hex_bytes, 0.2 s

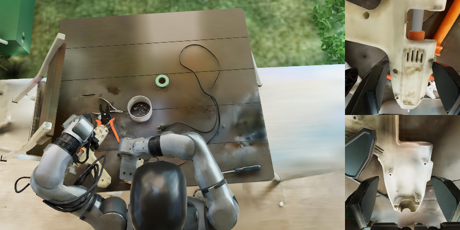R -140 951 162, 0 100 0, -98 0 19, 65. L -289 887 196, -9 99 -5, -77 -3 64, 52. Camera 976, -1 95 31, 100 1 0

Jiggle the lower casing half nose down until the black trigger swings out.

7F27996F1800800800313800800800800800800DC7
